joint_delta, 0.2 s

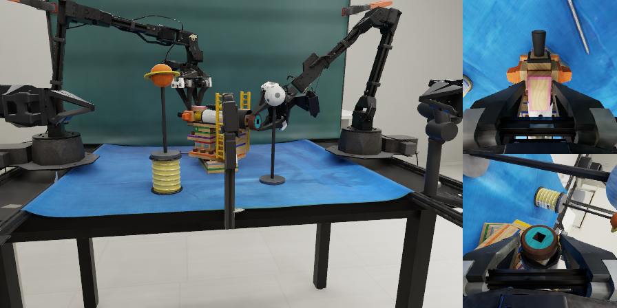R joints -9 -12 56 101 35 136, -63 -109 160, -45 74 -49, -38 34 86, 50. L joints 14 10 0 0 80 -125, 96 76 192, 1 -1 -100, 74 -67 1, 31. Camera -979 107 274, 96 -14 -22, -15 -99 0

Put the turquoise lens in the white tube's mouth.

R496501494502496497489 L500500500500500500490
